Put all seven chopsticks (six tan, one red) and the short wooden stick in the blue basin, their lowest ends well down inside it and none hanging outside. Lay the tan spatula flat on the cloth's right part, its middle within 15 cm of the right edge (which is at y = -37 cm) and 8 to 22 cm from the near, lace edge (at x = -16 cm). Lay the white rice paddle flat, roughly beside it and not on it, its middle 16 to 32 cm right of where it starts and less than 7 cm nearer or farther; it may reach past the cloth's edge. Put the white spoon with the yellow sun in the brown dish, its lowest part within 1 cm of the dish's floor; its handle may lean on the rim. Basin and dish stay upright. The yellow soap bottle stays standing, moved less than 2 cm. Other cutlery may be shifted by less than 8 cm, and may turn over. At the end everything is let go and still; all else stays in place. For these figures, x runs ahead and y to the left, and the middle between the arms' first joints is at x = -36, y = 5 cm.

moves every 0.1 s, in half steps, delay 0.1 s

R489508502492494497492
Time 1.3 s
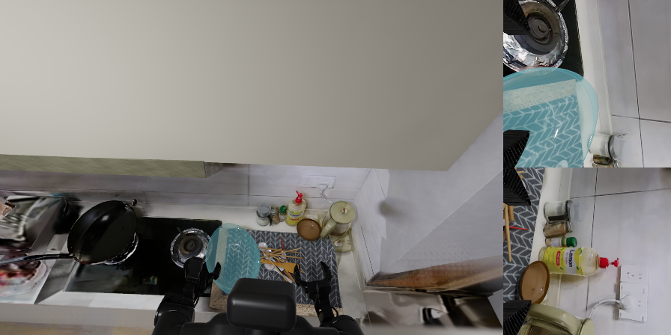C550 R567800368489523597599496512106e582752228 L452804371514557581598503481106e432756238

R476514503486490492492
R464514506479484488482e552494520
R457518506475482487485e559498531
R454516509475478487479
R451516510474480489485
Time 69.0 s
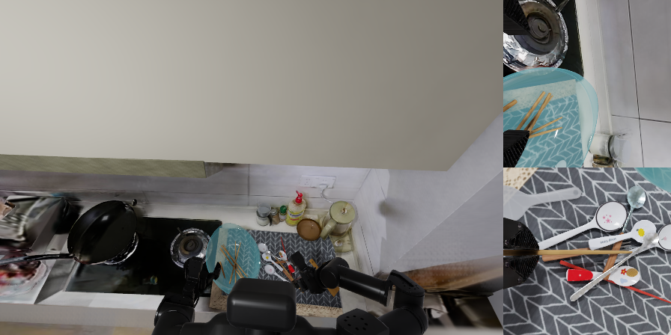C550 R557835353484596525585501552006e624723300 L452804371514557581598503481106e432756238

R501416498516500509495
R502408501519500511494
R499414504519498511495
R499450502511498505495
R500482503
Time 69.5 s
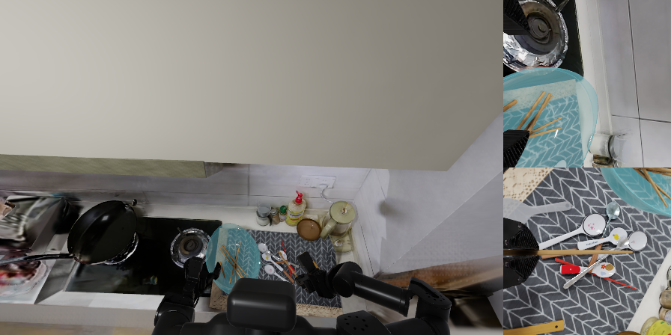C550 R558818352477590536585500553006e631715292 L452804371514557581598503481106e432756238

R498496503
R499498504
R500498503
R499496502
R499498502
R500498503
R500498503
hold
R500498503
R500498503
R500498503
R470498511
R441498517502498501495
R448496515
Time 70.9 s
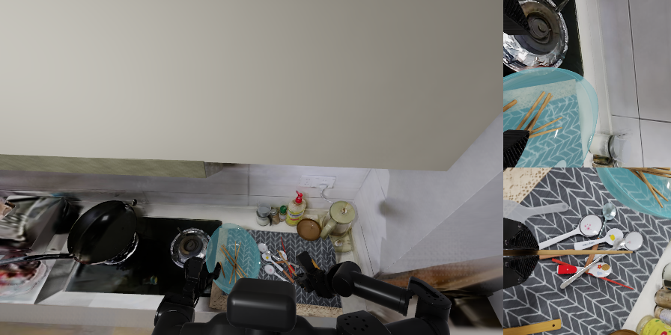C550 R552816354477590538585500553006e630716294 L452804371514557581598503481106e432756238

R454498514
R441498517502498501494
R423496519502494504495
R452498513
R451498514
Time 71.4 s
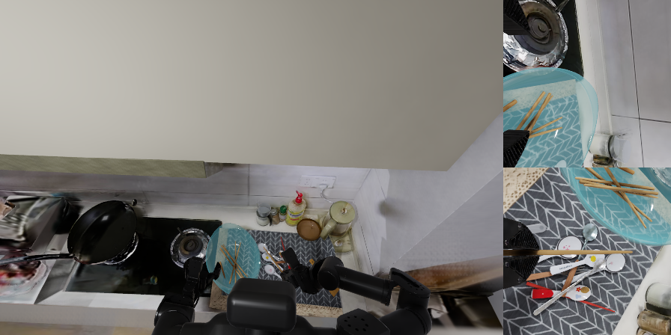C550 R538816357474589538583500555006e623723303 L452804371514557581598503481106e432756238

R441500517502498501495
R425496520503494502494
R452498513
R449498513
R441500517502498501495
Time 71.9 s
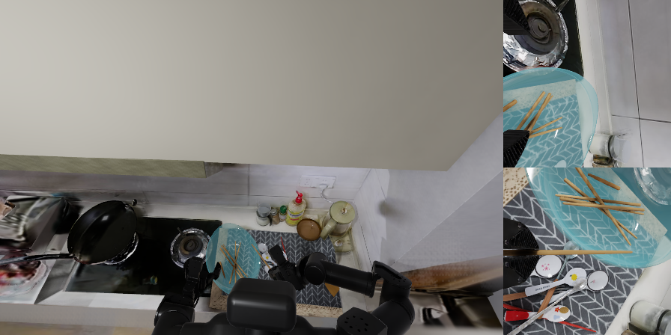C550 R525816361474589538582500557006e614729311 L452804371514557581598503481106e432756238

R425496520
R452498513
R449498513502496501495
R441500517
R427498520502496501494
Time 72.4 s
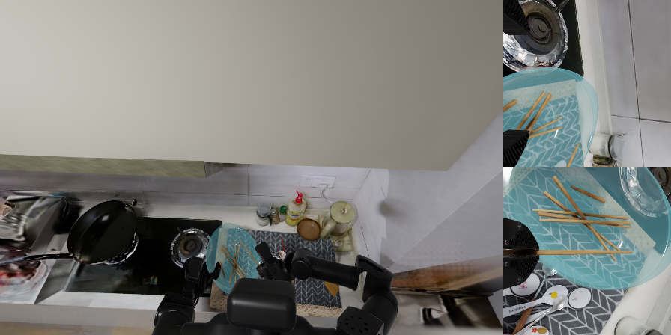C550 R509815365472588539581500559006e603734318 L452804371514557581598503481106e432756238

R450500512
R453502511502498501495
R442508516502498501495
R427508517502496501495
R453506511
